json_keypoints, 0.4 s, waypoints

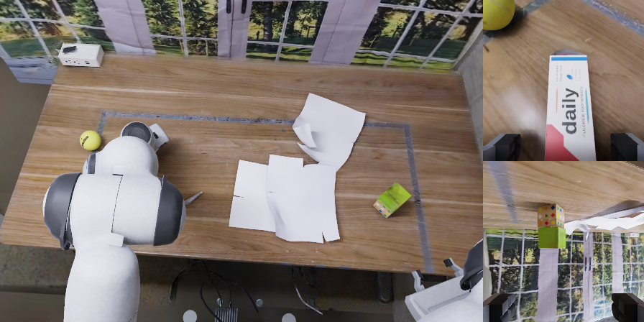R 273 -479 140, 93 37 0, -37 93 0, 77. L 599 344 27, 24 24 -94, 68 -73 0, 69. Camera 68 -6 1128, 44 2 -90, 6 -100 0
{"right": {"points": [161.9, -524.4, 140.4, 291.2, -524.2, 140.0, 255.1, -434.7, 140.2]}, "left": {"points": [570.1, 316.0, 140.2, 630.0, 311.8, 27.1, 568.9, 376.8, 27.5]}}

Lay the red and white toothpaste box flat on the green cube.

{"right": {"points": [161.9, -524.6, 140.4, 291.4, -524.9, 139.9, 254.9, -434.4, 140.1]}, "left": {"points": [572.8, 317.1, 136.9, 627.5, 317.9, 23.8, 577.1, 372.3, 24.2]}}
